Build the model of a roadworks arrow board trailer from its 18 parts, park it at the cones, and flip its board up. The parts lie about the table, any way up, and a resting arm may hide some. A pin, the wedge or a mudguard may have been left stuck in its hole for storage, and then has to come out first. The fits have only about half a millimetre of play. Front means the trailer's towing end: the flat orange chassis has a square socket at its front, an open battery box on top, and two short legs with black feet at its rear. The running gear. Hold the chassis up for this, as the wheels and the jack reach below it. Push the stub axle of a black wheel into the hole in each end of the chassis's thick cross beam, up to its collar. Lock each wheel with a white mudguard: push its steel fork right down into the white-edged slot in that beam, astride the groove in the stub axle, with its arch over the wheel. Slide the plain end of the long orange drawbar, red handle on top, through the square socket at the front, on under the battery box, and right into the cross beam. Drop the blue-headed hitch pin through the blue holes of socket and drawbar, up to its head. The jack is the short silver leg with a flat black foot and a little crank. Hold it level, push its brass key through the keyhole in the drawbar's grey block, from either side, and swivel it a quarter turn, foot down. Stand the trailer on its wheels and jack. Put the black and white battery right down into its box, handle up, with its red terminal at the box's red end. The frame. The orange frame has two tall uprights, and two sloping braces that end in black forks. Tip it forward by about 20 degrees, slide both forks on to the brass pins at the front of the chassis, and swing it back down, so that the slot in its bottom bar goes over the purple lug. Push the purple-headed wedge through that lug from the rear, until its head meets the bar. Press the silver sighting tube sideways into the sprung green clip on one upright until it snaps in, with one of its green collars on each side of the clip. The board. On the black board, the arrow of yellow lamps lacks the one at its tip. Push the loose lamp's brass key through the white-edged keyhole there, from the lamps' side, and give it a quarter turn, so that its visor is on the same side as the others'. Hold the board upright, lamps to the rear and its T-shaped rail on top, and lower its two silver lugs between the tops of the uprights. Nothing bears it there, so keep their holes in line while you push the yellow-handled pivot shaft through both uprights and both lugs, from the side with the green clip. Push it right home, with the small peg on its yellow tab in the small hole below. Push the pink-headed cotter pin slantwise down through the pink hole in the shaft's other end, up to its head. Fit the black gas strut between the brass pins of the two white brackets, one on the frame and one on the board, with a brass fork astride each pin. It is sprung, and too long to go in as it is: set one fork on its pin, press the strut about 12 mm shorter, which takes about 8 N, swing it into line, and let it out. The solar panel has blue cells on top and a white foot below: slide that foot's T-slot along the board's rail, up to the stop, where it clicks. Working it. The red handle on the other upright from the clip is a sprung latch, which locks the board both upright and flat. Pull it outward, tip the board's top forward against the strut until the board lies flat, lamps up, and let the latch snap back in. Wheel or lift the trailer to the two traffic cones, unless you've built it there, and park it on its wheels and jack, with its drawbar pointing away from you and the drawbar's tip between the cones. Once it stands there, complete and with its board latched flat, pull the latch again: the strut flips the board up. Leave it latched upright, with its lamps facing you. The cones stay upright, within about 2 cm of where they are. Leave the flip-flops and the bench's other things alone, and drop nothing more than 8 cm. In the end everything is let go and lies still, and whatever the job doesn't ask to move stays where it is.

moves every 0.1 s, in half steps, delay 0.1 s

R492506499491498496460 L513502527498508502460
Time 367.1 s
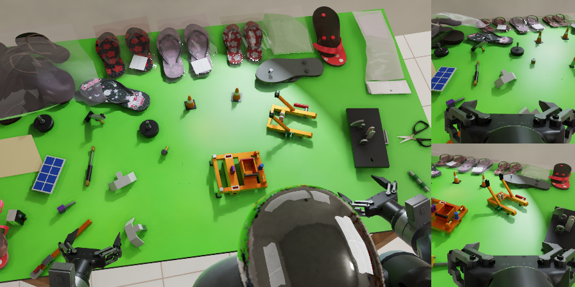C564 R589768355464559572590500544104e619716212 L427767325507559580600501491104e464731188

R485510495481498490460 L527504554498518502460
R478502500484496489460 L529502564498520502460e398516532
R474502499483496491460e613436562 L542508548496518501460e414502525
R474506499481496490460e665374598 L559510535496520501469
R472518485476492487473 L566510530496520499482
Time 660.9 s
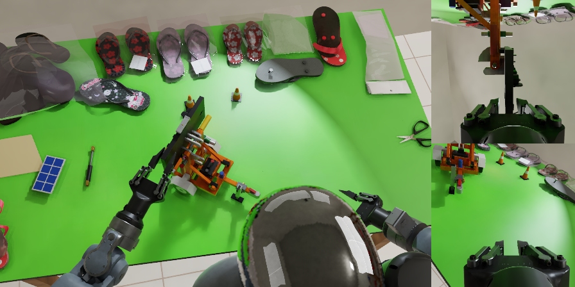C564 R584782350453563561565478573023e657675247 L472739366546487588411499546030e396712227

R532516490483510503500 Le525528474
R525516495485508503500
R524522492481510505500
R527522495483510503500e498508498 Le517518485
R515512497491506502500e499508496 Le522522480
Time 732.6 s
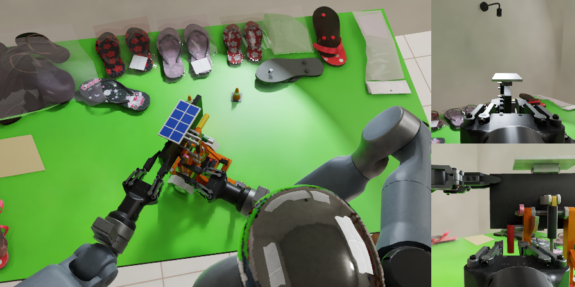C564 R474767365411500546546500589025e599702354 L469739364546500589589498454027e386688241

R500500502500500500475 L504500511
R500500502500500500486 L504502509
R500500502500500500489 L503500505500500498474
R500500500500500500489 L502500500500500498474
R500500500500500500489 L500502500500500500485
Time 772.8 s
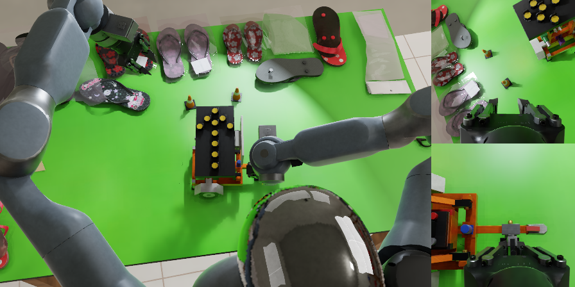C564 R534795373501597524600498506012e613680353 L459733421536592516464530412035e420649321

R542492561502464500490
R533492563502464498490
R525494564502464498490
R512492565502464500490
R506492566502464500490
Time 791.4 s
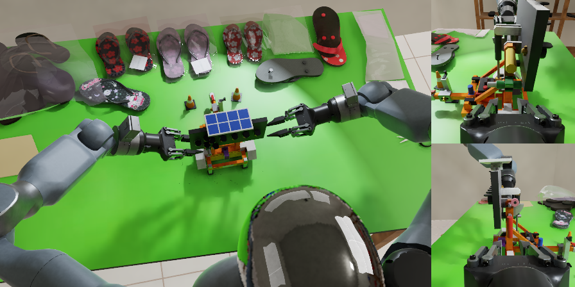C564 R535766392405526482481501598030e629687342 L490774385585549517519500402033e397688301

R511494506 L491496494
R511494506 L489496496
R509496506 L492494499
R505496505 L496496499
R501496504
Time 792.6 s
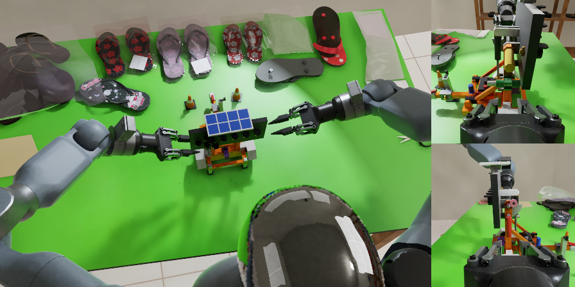C564 R537764393405526482482501598030e629687341 L488773384585549516519500402033e396688300

hold
hold
hold
hold
hold
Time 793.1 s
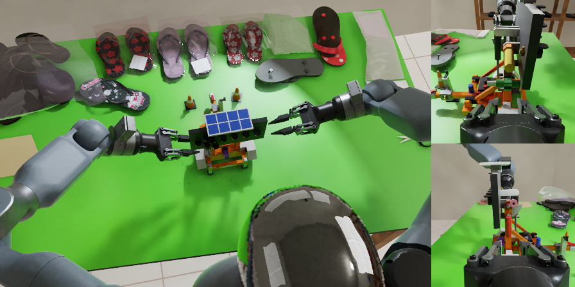C564 R537764393405526482482501598030e629687341 L488773384585549516519500402033e396688300

hold
hold
hold
hold
hold
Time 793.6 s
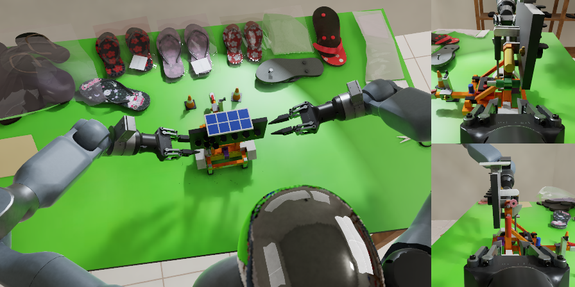C564 R537764393405526482482501598030e629687341 L488773384585549516519500402033e396688300

done
